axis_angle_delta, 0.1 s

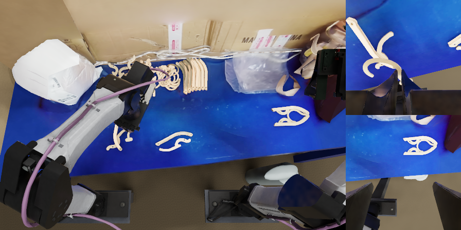R 270 -372 298, 46 3 -89, 3 -100 -2, 87. L 230 121 78, 4 2 -100, -38 -92 -4, 5. Camera 56 -13 811, 28 0 -96, 0 -100 0

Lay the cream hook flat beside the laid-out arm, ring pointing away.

right rotation: -0.05 -0.26 -0.97 0.1; gripper: 8.7
left position: 0.8 -5.0 1.0; rotation: -0.58 -0.67 -0.46 2.0; gripper: 0.0
